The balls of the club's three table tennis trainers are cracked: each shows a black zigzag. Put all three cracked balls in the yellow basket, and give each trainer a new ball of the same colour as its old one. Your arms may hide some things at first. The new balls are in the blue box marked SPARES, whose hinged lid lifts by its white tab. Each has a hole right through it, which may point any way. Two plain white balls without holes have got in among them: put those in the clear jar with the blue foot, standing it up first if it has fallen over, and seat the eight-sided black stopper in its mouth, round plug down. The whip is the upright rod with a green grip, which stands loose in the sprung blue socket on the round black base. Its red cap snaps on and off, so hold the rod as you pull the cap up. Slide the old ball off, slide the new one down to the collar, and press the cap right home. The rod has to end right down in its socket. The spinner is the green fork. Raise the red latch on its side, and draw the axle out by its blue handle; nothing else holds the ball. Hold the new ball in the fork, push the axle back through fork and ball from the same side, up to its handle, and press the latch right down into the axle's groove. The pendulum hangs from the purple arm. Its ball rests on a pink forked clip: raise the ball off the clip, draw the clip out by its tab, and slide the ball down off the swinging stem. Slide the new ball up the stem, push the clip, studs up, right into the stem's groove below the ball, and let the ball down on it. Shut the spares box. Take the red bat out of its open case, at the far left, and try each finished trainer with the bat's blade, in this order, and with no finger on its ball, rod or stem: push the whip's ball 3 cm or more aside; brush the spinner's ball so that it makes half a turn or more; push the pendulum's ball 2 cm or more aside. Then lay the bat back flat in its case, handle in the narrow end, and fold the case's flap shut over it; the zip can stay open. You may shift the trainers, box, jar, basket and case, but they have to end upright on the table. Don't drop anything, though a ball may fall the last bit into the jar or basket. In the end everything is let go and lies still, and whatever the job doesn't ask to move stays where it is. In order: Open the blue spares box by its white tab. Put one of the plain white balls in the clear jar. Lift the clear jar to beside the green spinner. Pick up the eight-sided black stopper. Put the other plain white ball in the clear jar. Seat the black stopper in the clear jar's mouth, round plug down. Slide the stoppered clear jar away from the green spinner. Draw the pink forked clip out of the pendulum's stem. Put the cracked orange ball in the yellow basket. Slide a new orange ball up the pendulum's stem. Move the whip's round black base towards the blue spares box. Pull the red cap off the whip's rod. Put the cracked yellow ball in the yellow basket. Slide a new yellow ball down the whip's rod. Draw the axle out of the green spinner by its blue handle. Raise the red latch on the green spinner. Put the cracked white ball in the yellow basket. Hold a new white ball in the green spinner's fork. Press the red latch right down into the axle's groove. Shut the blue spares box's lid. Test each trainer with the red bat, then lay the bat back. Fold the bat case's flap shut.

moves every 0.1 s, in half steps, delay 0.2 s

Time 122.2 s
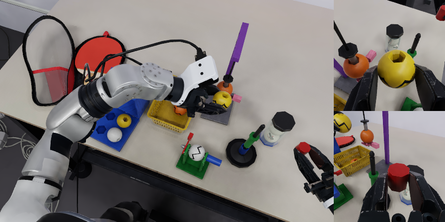C562 R569622300467517593594500533022e557614221 L531619326586550508513495401040e454606306

L470538549508486514500
L470540549511486515500
L469548553514484516500
L464560565517480519500
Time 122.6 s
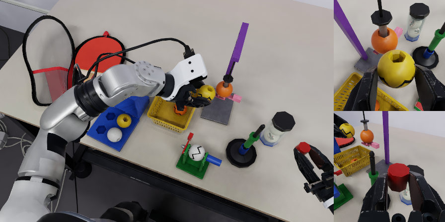C562 R569622300467517593594500533022e557614221 L524627335579558520522503402040e452607306

L472544550513484514500
L471544553513484514500
L471552553514484516500
L467560559517482519500
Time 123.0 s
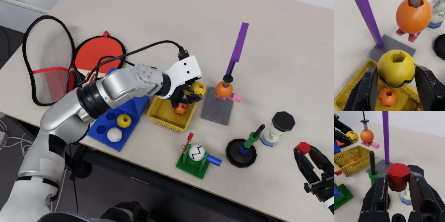C562 R569622300467517593594500533022e557614221 L520635343572562530529512405040e452609306

L475542542513488514500
L481540531509490509500
L485542525505492506500
L486544522505494506500
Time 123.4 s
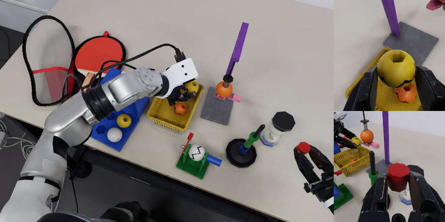C562 R569622300467517593594500533022e557614221 L516642349565565539534521408040e453611305

L485536520507494506500
L488528517507496506500e504520494
L492524510504496505500
L493518510
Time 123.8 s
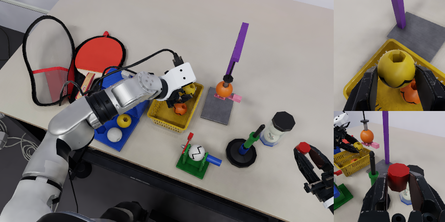C562 R569622300467517593594500533022e557614221 L515649351563566542536524410040e453614304

L493516508
L494518507
L496520506
L494518507
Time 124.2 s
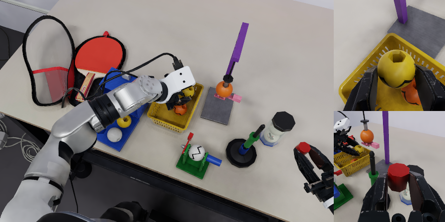C562 R569622300467517593594500533022e557614221 L515652352562566542536524410040e454616304

L494512505501500502514
L492508506501500502513
L493508503502500504508
L492508506
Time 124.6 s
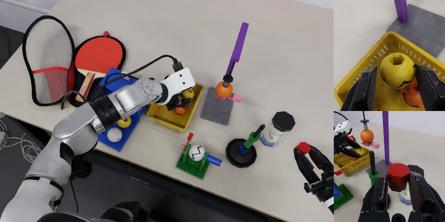C562 R569622300467517593594500533022e557614221 L515653352563565542536523410051e454617304

L493508503
L493508503
L495506502
L496504502
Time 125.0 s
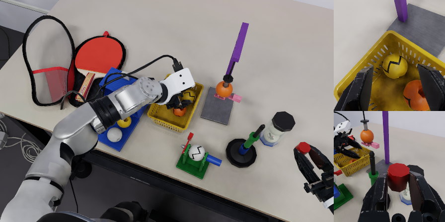C562 R569622300467517593594500533022e557614221 L515653352563565543536524410051e454617304

L496502502
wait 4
L497474499499494494500
L494448496499488489500
L480426472499482478500
